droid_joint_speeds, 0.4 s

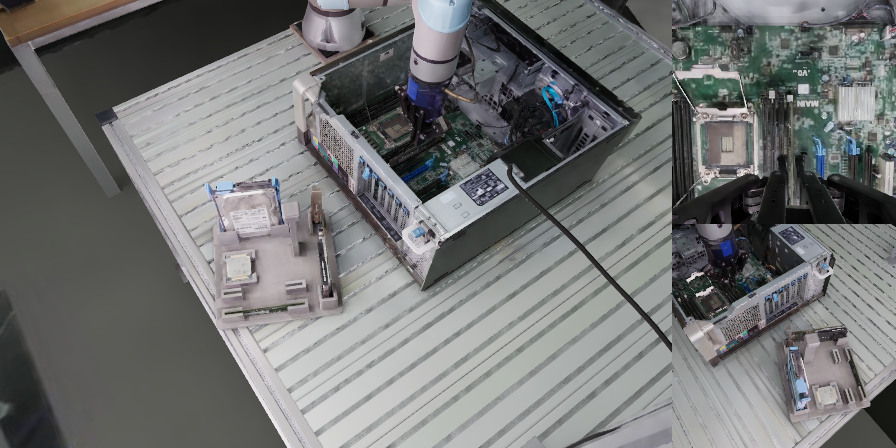R joints 61 -92 130 -129 -90 61, 409 -79 81, 0 0 -100, 100 0 0, 10. Camera 880 -586 889, -42 28 -86, 56 83 0

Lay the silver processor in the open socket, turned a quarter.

[-0.13, -0.15, 0.20, -0.03, 0.00, -0.14, 1.00]
